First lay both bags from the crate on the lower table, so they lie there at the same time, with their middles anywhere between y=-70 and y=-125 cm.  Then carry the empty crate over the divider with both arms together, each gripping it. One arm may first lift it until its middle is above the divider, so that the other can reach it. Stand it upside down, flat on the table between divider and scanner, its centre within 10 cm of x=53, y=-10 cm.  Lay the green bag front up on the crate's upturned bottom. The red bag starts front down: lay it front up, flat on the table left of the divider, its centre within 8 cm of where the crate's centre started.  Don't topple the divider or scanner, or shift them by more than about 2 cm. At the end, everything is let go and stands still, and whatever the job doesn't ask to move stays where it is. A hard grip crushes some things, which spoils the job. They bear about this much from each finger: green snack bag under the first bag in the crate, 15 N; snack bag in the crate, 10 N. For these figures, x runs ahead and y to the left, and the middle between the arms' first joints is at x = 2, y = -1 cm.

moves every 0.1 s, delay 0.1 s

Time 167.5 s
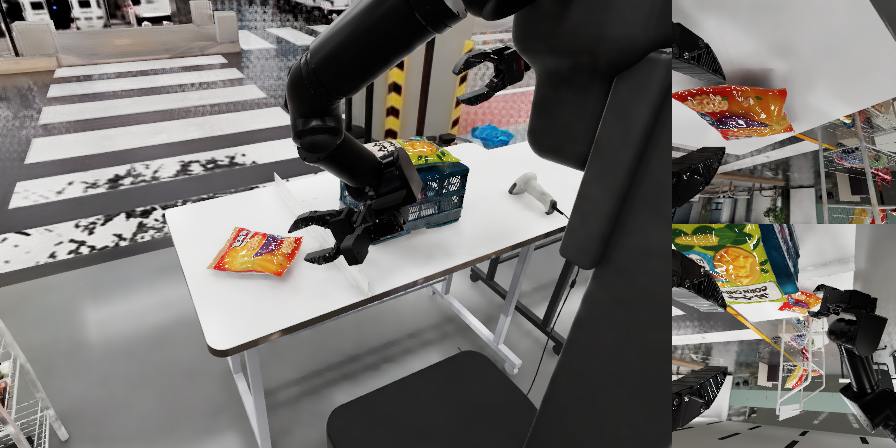C534 R572570506408534478468406490060e687528473 L478639450419553525450416519072e488545400

L513448503498507488500
L512446502497507488500
L511446502497507488500
L506466504500504493500
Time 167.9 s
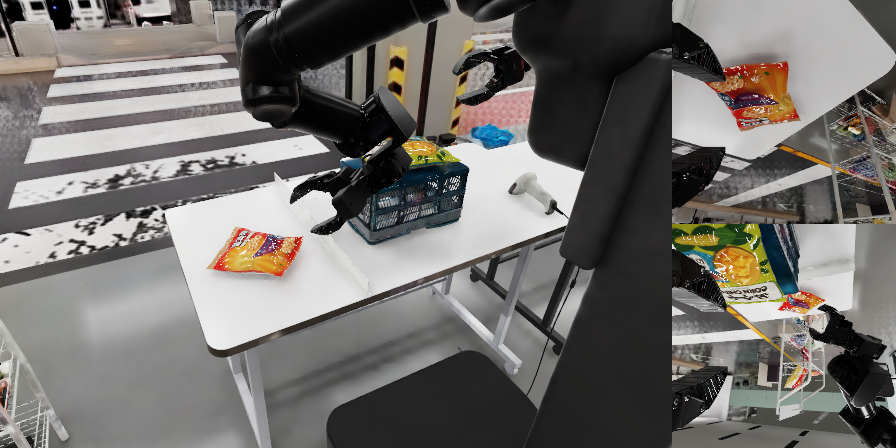C534 R572570506408534478468406490060e687528473 L482619450431567528439426527072e476535395

L502488504
hold
hold
hold
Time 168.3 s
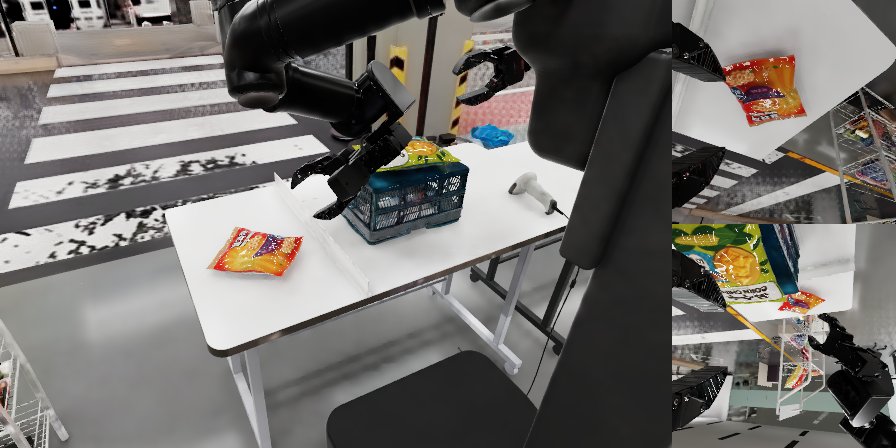C534 R572570506408534478468406490060e687528473 L482617450432567529439426527072e474531394

hold
hold
hold
hold
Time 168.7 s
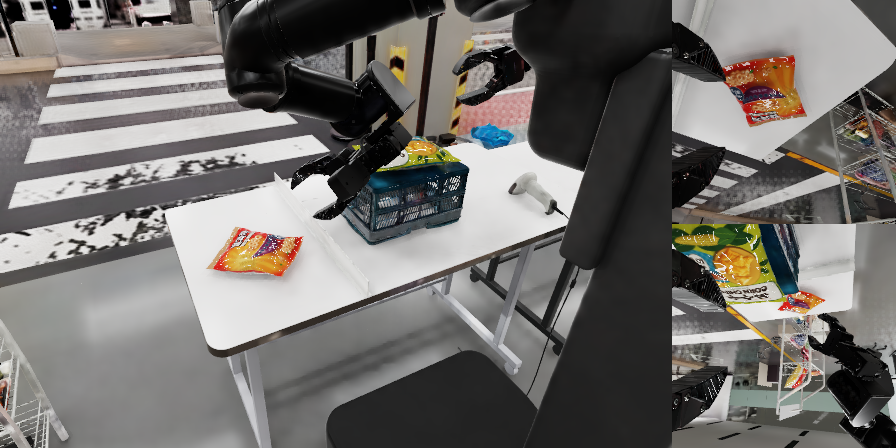C534 R572570506408534478468406490060e687528473 L482618450432567529438426527072e474531394

hold
hold
hold
hold
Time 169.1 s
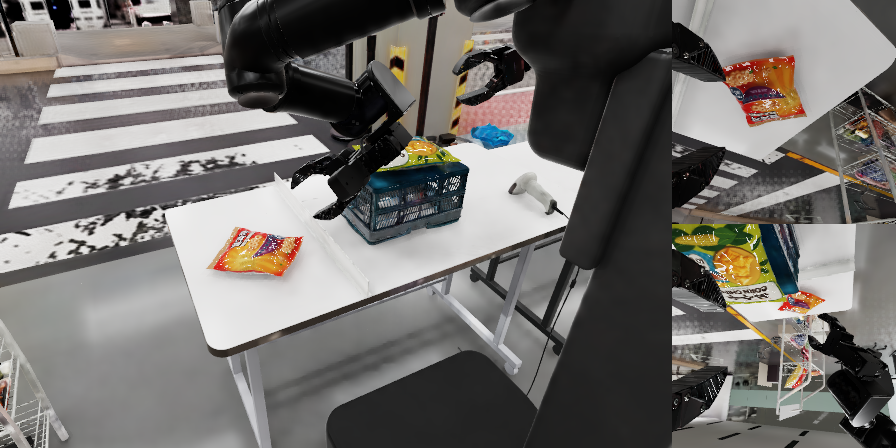C534 R572570506408534478468406490060e687528473 L482618450432567529438426527072e474531394

hold
hold
hold
hold
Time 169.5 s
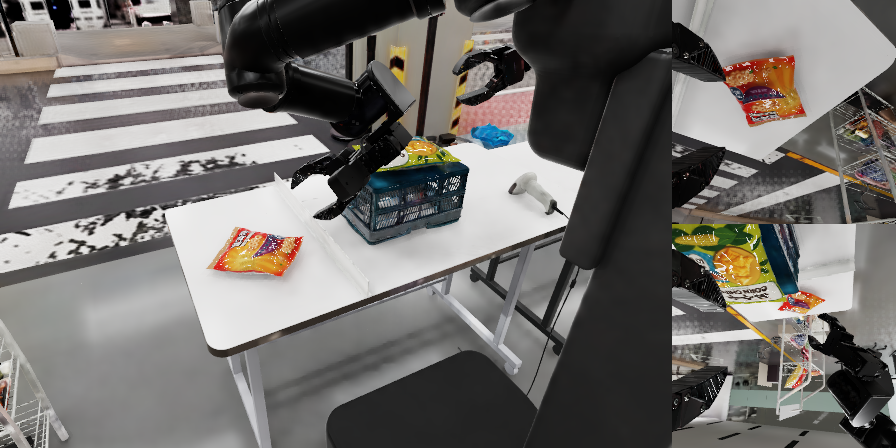C534 R572570506408534478468406490060e687528473 L482618450432567529438426527072e474531394

done
